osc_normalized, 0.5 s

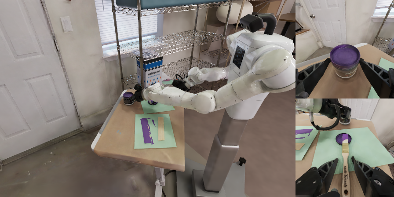R 381 -196 27, 71 13 -69, 17 -99 -1, 39. L 638 -143 43, 77 -41 -50, -47 -88 -1, 85. Camera 386 803 666, 11 -83 -54, -99 -13 0

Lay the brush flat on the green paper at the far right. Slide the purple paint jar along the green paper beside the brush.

[-0.001, -0.001, -0.045, -0.009, -0.006, 0.002, 1.00, 0.062, -0.038, -0.002, 0.002, 0.005, -0.018, -0.28]
